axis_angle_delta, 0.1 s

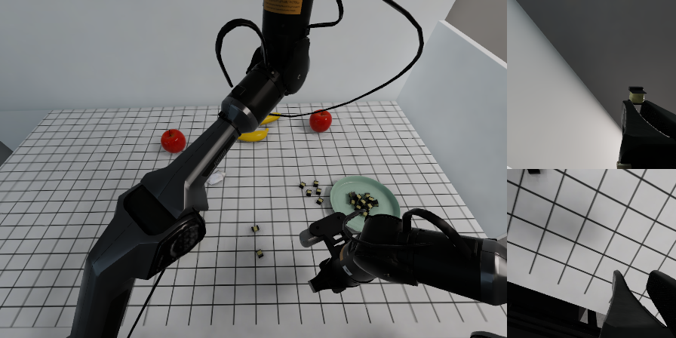R 155 -118 82, 13 5 -99, 41 -91 1, 30. L 352 -11 645, 5 -4 100, -80 -60 2, 12. Camera 28 33 583, 63 2 -78, 0 -100 -3

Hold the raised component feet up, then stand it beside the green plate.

right position: 0.0 0.0 0.0; rotation: 0.52 -0.74 0.42 0.1; gripper: 3.0
left position: 3.3 -3.8 -1.4; rotation: 0.69 0.72 -0.02 16.5; gripper: 0.0
